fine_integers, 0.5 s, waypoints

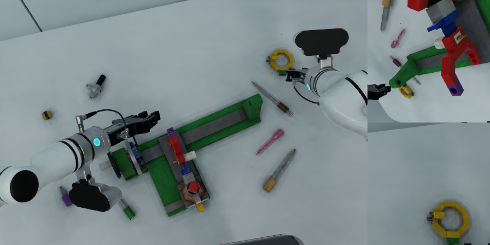R 432 -318 64, 47 -9 -88, -21 -98 -1, 21. L 386 49 167, 35 -68 -64, 37 73 -57, 25. Camera 112 49 1063, 26 -7 -96, -26 -97 0
43170,-31782,6449,29882,-3242,7640,2094,38649,4867,16696,3077,24621,-9550,2475

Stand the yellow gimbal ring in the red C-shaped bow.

48338,-32925,1918,29879,-3456,7598,1982,38636,4865,16688,3092,24622,-9549,2534
